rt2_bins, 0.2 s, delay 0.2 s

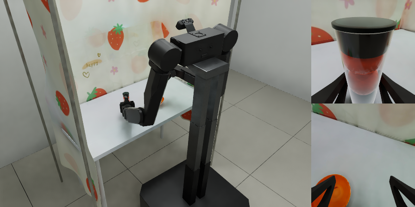R 581 -121 182, 75 26 -61, 40 -91 10, 91. L 586 166 73, 88 -45 -17, -45 -89 4, 46. Base. Camera -768 884 1104, 67 -48 -56, -58 -81 0

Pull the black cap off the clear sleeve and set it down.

0 126 141 130 129 129 137 30 130 127 132 129 126 120 255 128 128 128
